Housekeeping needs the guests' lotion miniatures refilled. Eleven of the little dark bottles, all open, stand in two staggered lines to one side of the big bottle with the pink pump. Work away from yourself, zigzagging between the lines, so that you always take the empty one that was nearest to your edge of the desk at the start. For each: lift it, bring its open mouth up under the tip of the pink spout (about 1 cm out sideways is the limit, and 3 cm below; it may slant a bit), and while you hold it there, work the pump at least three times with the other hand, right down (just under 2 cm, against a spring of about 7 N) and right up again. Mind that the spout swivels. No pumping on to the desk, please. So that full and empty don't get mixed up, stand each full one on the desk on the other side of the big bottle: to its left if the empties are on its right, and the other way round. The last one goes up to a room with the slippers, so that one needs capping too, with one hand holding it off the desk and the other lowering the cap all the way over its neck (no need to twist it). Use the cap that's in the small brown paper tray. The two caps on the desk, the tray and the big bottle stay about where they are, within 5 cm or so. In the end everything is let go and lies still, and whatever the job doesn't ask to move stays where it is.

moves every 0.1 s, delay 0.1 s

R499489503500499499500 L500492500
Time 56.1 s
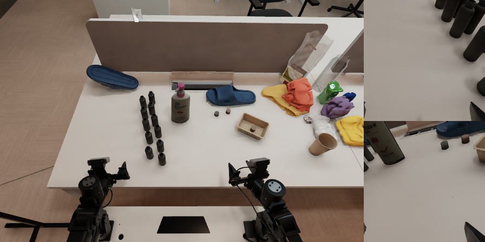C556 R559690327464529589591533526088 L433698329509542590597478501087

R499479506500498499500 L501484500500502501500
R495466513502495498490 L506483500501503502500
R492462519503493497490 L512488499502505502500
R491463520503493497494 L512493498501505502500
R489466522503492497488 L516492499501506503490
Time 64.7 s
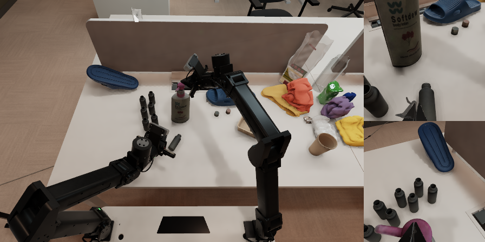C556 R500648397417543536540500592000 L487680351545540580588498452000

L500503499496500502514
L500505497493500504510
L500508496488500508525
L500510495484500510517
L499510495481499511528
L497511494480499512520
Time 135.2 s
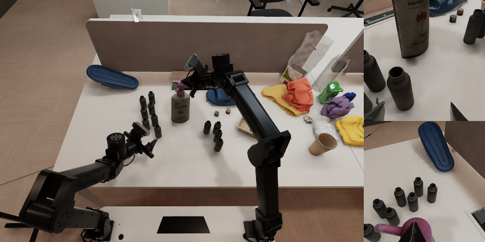C556 R500648397417544536539500592000 L470690358561535571576499435054

L493499507
L497501507
L498501507
L498501507499500500500
L498500507
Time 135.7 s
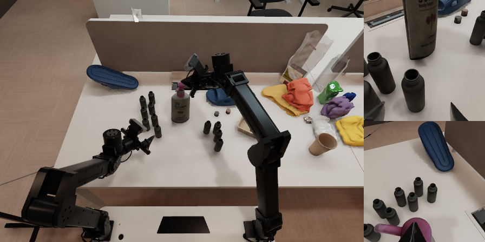C556 R500648397417544536539500592000 L468689361562535570575499434054

L498500506
L498501506
L499501503
hold
hold
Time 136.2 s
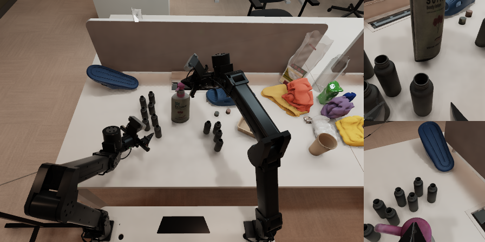C556 R500648397417544536539500592000 L467689364562535570576499435054

hold
L505509504500500499500
L510517509501500499500
L513524515502499498500
L516525518503499498500
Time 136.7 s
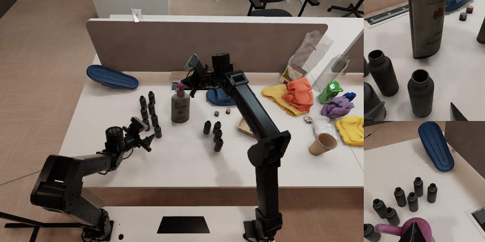C556 R500648397417544536539500592000 L468695366562536570575498434054

L512517516503498498500
L510514515503498498500
L511516516503499499500
L507511510502499499460
L502502504501499499460
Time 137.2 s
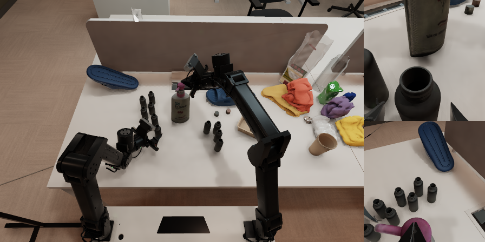C556 R500648397417544536539500592000 L474705373563533570575499434048

L500497502501498499460
L499499501500499500470
L499499501500499500471
L500499501500499500471
L499488500
L498476499499498500490
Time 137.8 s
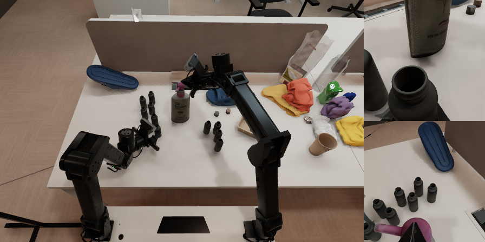C556 R500648397417544536539500592000 L474705373562533571576499434030

L500468498498498501490
L502469497496497502490
L512472500494495504490
L522475503492492505490
L530475508489490506490
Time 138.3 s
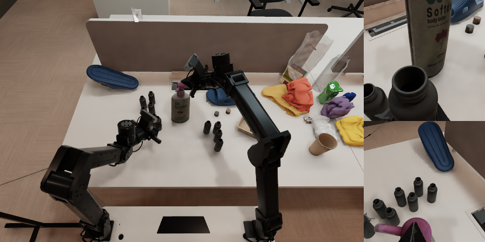C556 R500648397417544536539500592000 L478689374558536573579500438030

L531473512488489506490
L528472518490490505490
L525475523491492504490
L517484522493495503490
L512488518495497503490
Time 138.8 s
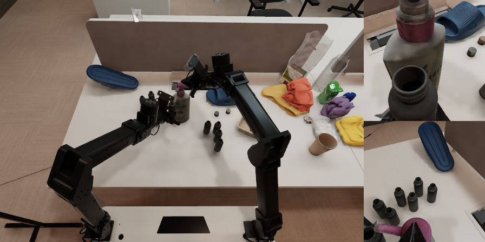C556 R500648397417544536539500592000 L493673384546547575586499448030

L505496509497498502490
L502500502
L500503499
hold
hold
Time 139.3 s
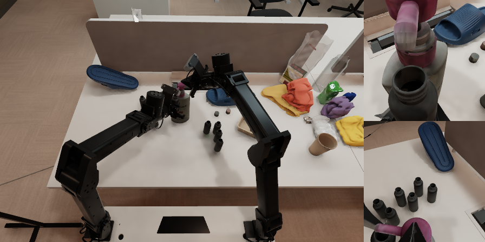C556 R500648397417544536539500592000 L495671387544550574587499450030

hold
R502515501497502498500
R504530503495504496500
R506536504494505495500
R507542503493506494500
R509555503489507491500
R510558502488508490500
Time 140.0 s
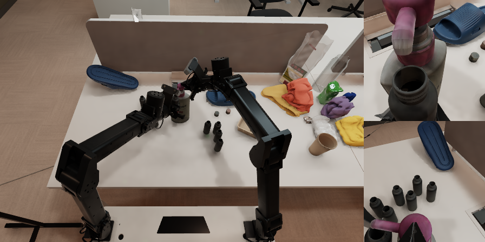C556 R500653398417543536540499592000 L495671387544551574587499450030

R510548502489507491500
R511544501488507491500
R508521500491505493500
R505499498494503496500
R502489497498501499500
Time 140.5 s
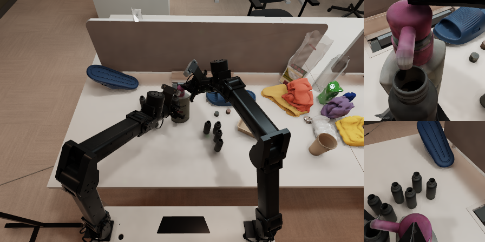C556 R500654398418544536540500592000 L495671387544551574587499450030

R499481497502499501500
R502509499496501498500
R504527501494503496500
R504530502494504495500
R506542502491505493500
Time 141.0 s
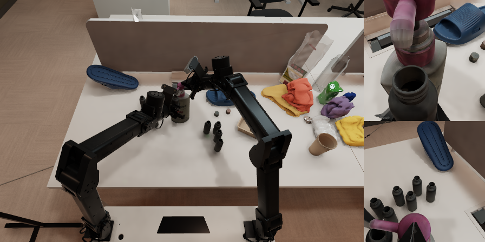C556 R501650398417543536540499592000 L495671387544551574587499450030

R509557502488507491500
R510560501487507490500
R510548501488507491500
R510544500488507491500
R507521499491505493500
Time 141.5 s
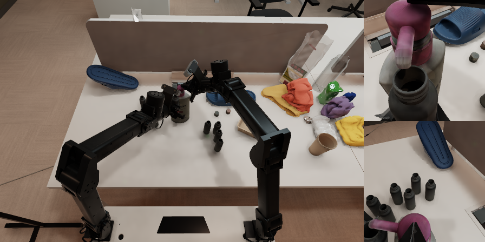C556 R500655398417542537540498592000 L495671387544551574587499450030

R504499498494503496500
R502489496497500498500
R499481496501498501500
R501510498496501498500
R504529501494503496500
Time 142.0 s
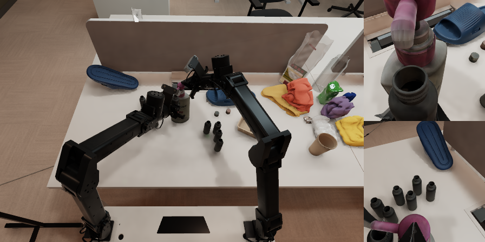C556 R501650397418544536540500592000 L495671387544551574587499450030

R505530503494504495500
R507542502491505493500
R509556502488507491500
R510560501487507490500
R510548501489507491500
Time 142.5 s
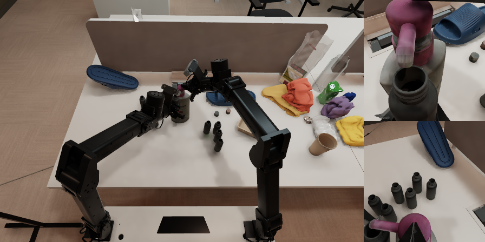C556 R500655398418543536540499592000 L495671387544551574587499450030

R510544500489507491500
R507521499491505493500
R504499498494503496500
R502486496497500499500
R499475497501498501500
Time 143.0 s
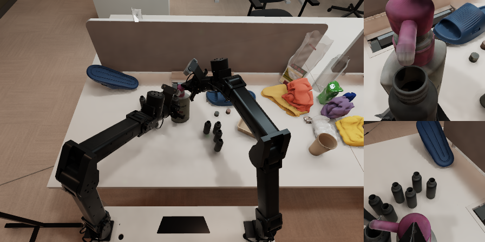C556 R501652398418544537541499591000 L495671387544551574587499450030

R499490497
R499498498
R499501499
hold
hold
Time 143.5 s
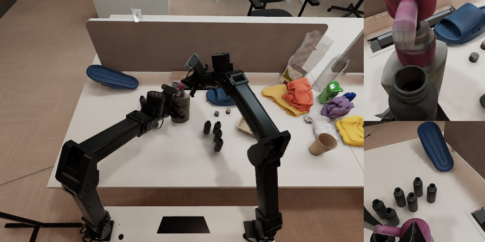C556 R500648397418544536540500592000 L495671387544551574587499450030

hold
L495503491500501500490
L489507482501502500490
L488509475
L491507475503503498490
L508508478504505497490
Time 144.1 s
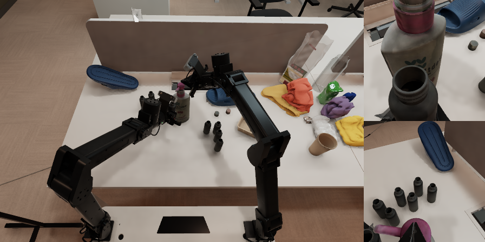C556 R500648397418544536540500592000 L491675380544552574586498450030

L525509482505507497490
L523504489504506498490
L522507492504505498490
L526512491504506498490
L533516488504507497490
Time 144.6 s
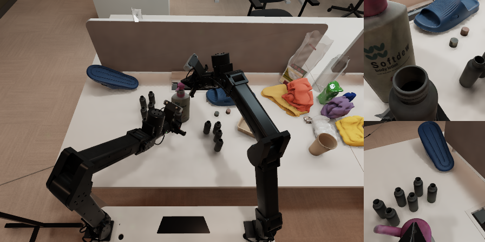C556 R500648397418544536540500592000 L500680373551547572582498443030

L522509492503505498490
L522508494504504497490
L527511494505505497490
L534517490504507497490
L522510493503505498490
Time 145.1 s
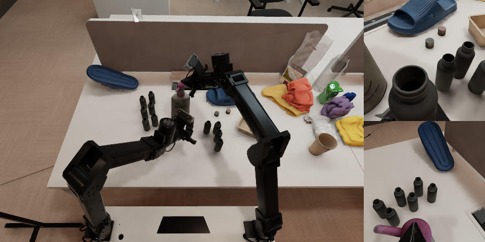C556 R500648397418544536540500592000 L514687369559542569576499435030

L521509496504505497490
L526512496504506497490
L533519493504508497490
L524510495504506497490
L520511498504504497490
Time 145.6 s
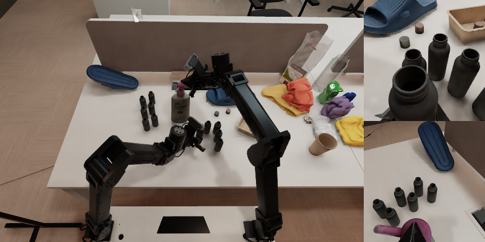C556 R500648397418544536540500592000 L526696366566538565570499429030

L522516501504504497490
L522520499503505498490
L515517500502504498490
L511513502503502498490
L506507501502501498490
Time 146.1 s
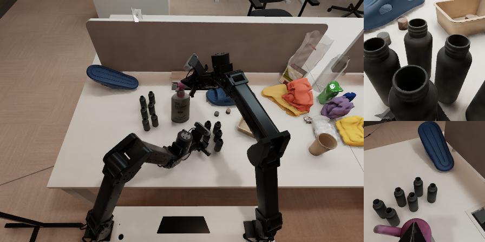C556 R500648397418544536540500592000 L534705367570535562567499426030

L503502499
L501502499501501500525
L500501499500501500525
L500500498500501501521
L500499498500501500505
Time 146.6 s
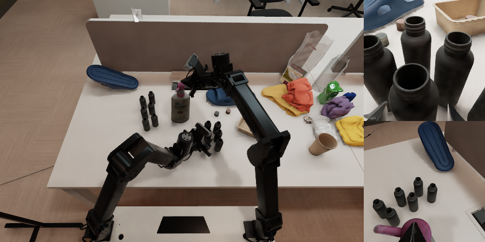C556 R500648397418544536540500592000 L535706367570533563567499426051

L491493494
L483486489501500500500
L473481489501498500500
L467481491
L464483493501497500500
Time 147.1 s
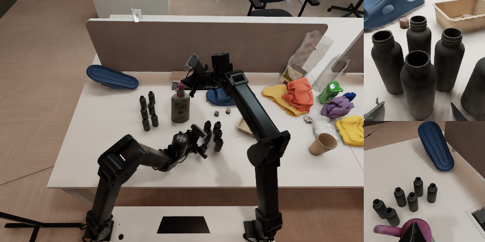C556 R500648397418544536540500592000 L528702363570534563567499426054

L464486494501497500500
L463488495501497500500
L463490495501497500500
L477492497
L477493498501499500500
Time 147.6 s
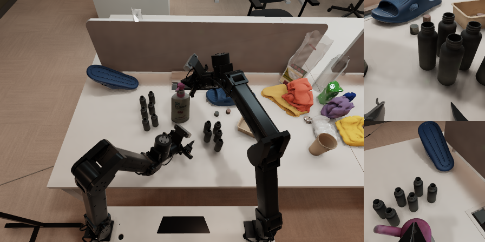C556 R500648397418544536540500592000 L511697360565535567572499431054

L470494497500498500500
L462493498500497500500
L475497499
L477498499500499501500
L470498498500499501500
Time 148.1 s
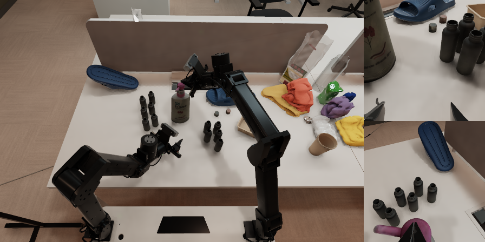C556 R500648397418544536540500592000 L498694359562534570575499434054

L461496499500497501500
L476498499
L477499499500499501500
L470499500500499501500
L461498503500497501500
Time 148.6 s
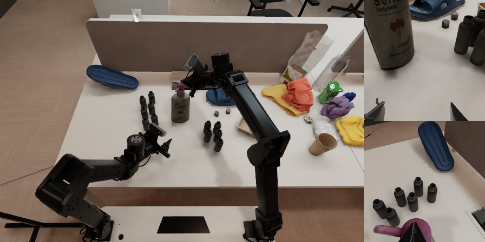C556 R500648397418544536540500592000 L484692359559534573578499437054

L477500501
L478500501499500501500
L471500503499500501500
L463499507499497501500
L478501502
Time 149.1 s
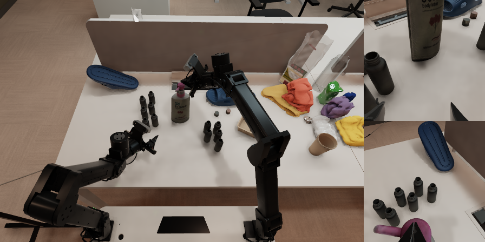C556 R500648397418544536540500592000 L469690362555535576581499442054

L480500505499500500500
L478499508500500500500
L476499510500498501500
L481500507
L488501504
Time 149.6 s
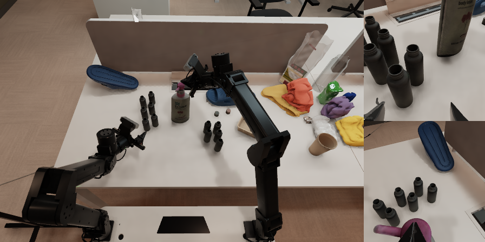C556 R500648397418544536540500592000 L457690366551535578584499446054

L494501506500501500500
L496500508
L497499508
L498499507
L498501506500500500500
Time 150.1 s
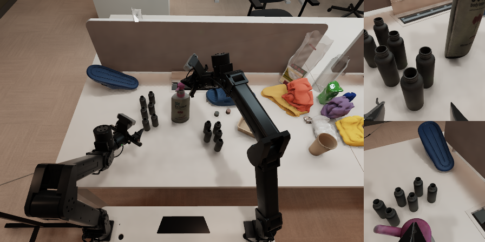C556 R500648397418544536540500592000 L454689370551535579584499446054

L498501506
L497500507
L497499505
hold
hold
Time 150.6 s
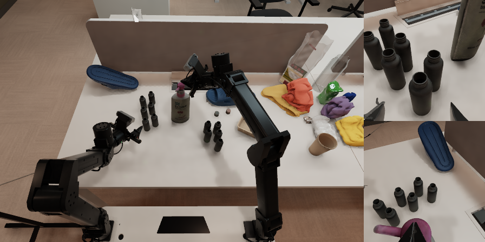C556 R500648397418544536540500592000 L453689373550535579585499447054

hold
hold
hold
hold
hold
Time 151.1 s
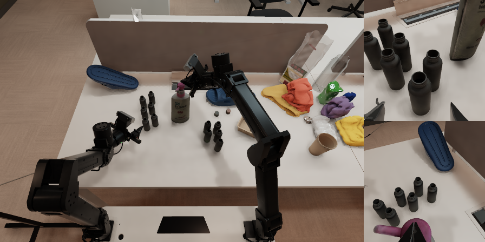C556 R500648397418544536540500592000 L453689372551535579584499446054

L504509506
L508517512501500499500
L511523518503499499500
L512522522504498499500
L509515518504498499500
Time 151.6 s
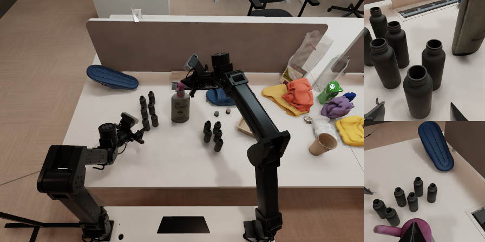C556 R500648397418544536540500592000 L455698377551536578584498445054

L507513516503498499500
L509515517503499499500
L506510512502499499460
L502501505502498499460
L499495503502498499460
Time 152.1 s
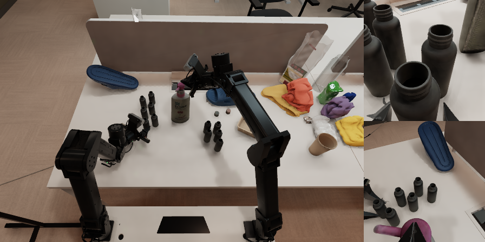C556 R500648397418544536540500592000 L459706383551534579584499446036

L499497502501498499470
L499498501500499499471
L499498501500499500471
L499486499
L499473498499499501490
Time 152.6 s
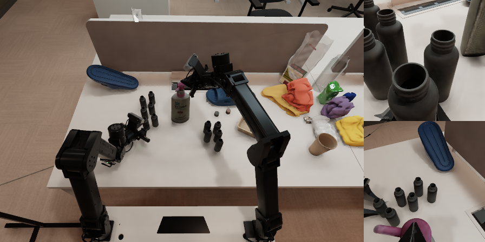C556 R500648397418544536540500592000 L459705383551533580584499447031

L507461491496499502490
L513459485492499504490
L523472485491499504490
L528485487491498504490
L531493488491498503490
